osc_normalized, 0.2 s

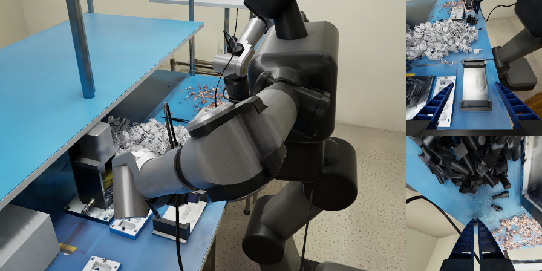R 166 -354 17, -17 -29 -94, 87 -49 0, 7. L 238 240 111, -5 -74 -67, -100 7 0, 102. Camera -49 917 755, 26 -81 -54, -95 -30 0

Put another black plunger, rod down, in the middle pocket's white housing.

[0.006, 0.017, 0.053, 0.000, 0.000, 0.000, 0.98, 0.000, 0.000, 0.000, 0.000, 0.000, 0.000, -1.00]
